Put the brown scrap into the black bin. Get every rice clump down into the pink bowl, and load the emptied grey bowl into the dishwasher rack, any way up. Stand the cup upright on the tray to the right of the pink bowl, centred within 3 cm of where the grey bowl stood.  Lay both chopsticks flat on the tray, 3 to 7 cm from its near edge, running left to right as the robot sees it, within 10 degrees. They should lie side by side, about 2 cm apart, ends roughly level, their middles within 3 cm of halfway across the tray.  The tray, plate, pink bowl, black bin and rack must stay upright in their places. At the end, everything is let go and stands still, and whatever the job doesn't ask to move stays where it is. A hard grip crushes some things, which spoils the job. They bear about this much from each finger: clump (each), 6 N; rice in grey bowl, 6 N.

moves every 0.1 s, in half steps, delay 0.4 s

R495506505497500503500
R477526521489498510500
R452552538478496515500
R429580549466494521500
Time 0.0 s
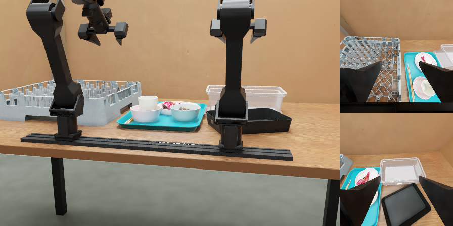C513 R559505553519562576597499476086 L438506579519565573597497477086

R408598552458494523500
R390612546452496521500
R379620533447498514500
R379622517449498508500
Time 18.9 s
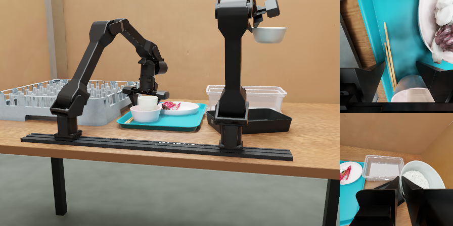C513 R570495545537564567593474474004 L470576579492600499595508469071

L500500500
hold
hold
hold
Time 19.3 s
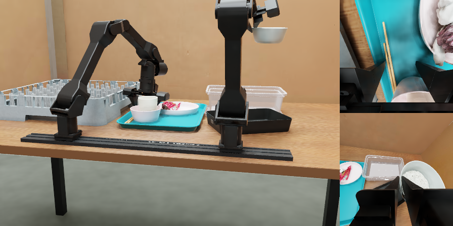C513 R570495545537564567593474474004 L470577579492600500595507469071

hold
L502502499498500491500
L503504497496502483500
L501504496496502489475
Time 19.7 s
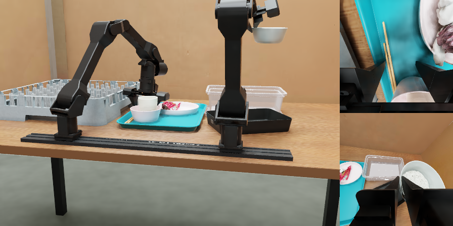C513 R570495545537564567593474474004 L470577579492600499595507469071

L499502498500500500475
L494498501502500509467
L489498504503500513488
L485500503506500518464
L483500502507500522483
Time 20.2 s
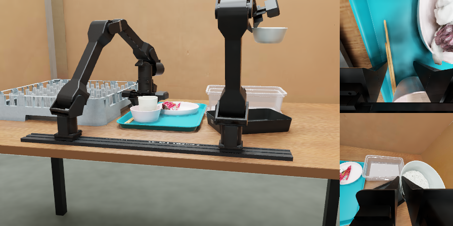C513 R570495545537564567593474474004 L471578579499600498595500469048

L487500501503500513489
L494500501501500504495
L492488500500502500495
L487474501500506500495
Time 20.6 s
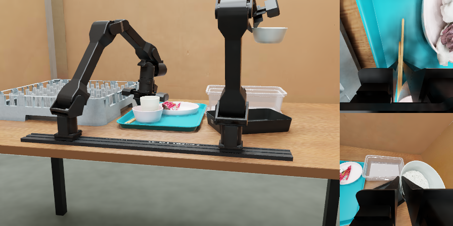C513 R570495545537564567593474474004 L469577579489599501594510469008

L481452502500508502495
L477438503500510502495
L485410501500512500495
L492390500500512500495
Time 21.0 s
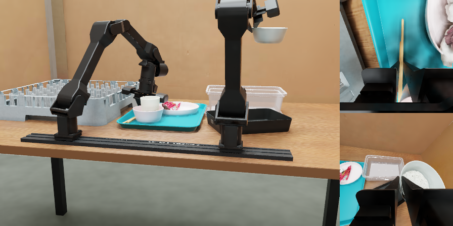C513 R570495545537564567593474474004 L468576579486599502594514468005

L520410486503520497495
L540442468503530495495
L552462461503534495495
L548460460503534495495
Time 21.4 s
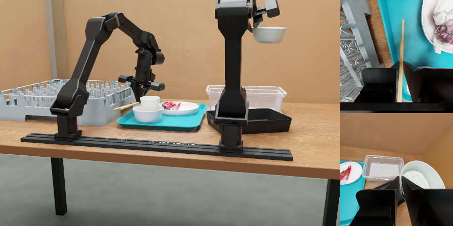C513 R570495545537564567593474474004 L465562580486599503591514462005

L547460458505534495495
L545458455506534493495
L543460450505534495495
L538460451505534495495
